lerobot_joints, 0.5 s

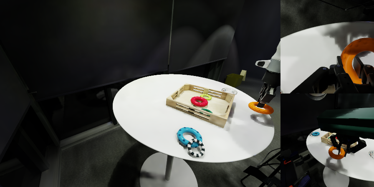R joints -19 0 -7 -150 -2 151 -43, 396 -184 65, 1 1 -100, -35 94 0, 27. Camera 279 552 403, 77 -42 -48, -49 -87 -4
{"j1.pos": -18.5, "j2.pos": 0.0, "j3.pos": -6.9, "j4.pos": -150.4, "j5.pos": -2.4, "j6.pos": 150.5, "j7.pos": -42.8, "grip.pos": 31}

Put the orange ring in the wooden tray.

{"j1.pos": -14.9, "j2.pos": 5.7, "j3.pos": -3.2, "j4.pos": -136.9, "j5.pos": -2.2, "j6.pos": 142.3, "j7.pos": -34.4, "grip.pos": 0}
